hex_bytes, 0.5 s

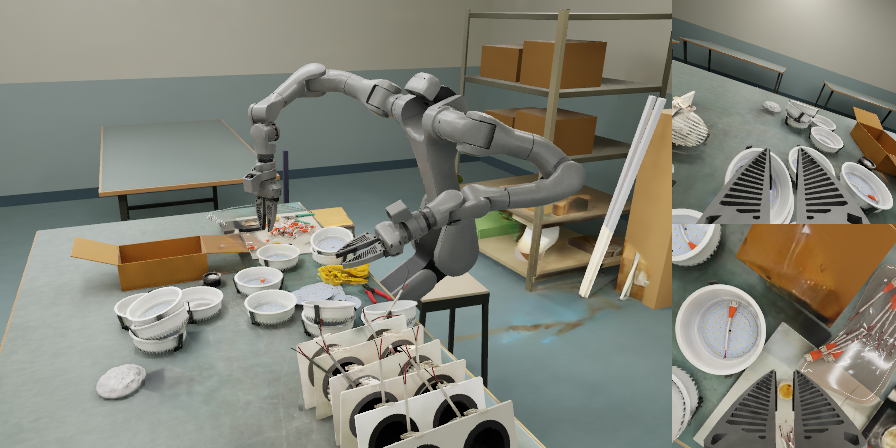R -246 729 1968, -2 100 -2, -82 0 57, 22. L 22 627 1447, -89 33 -31, -41 -30 86, 35. Camera 823, 0 34 94, 100 0 0

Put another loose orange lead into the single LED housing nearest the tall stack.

63298688680583B762CF2800800800800800800B3A
